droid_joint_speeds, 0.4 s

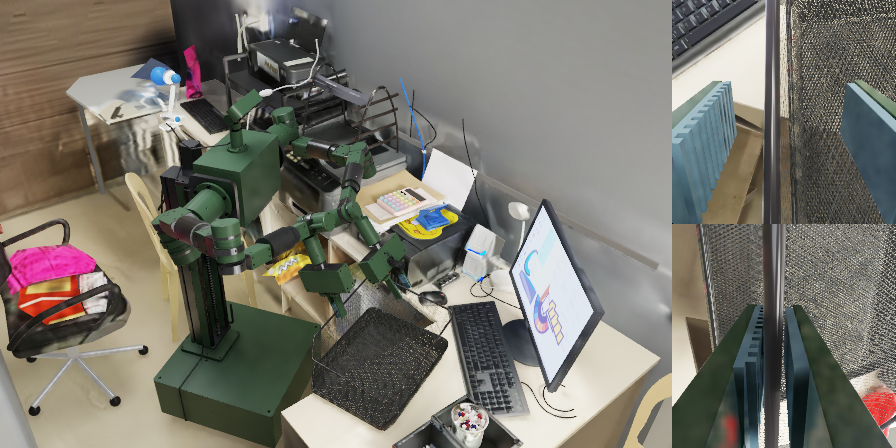R joints 21 59 -17 -113 80 80 7, 455 -294 180, 41 -11 -91, 88 -23 42, 8. L joints -12 116 12 -55 -74 73 -69, 596 -146 188, 57 -8 -82, -27 -96 -9, 46. Camera 872 -1473 1341, -28 78 -56, 94 34 0

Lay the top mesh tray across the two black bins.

[0.00, 0.00, 0.00, -0.01, 0.00, -0.01, -0.03, 1.00, -0.06, 0.00, -0.05, 0.00, -0.04, 0.04, 0.03, 0.47]
